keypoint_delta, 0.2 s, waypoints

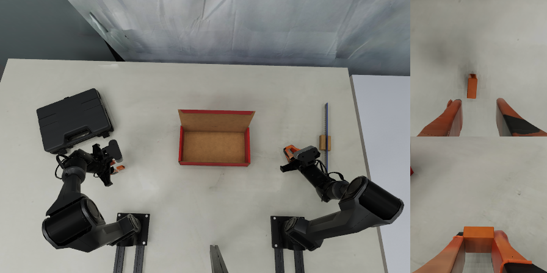R 343 927 238, -33 57 75, 92 2 38, 24. L -351 899 162, 18 98 1, 43 -7 -90, 32. Camera 971, 0 95 31, 100 0 0

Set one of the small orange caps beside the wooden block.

R500500500504498505491497500 L500500500502500496498500504
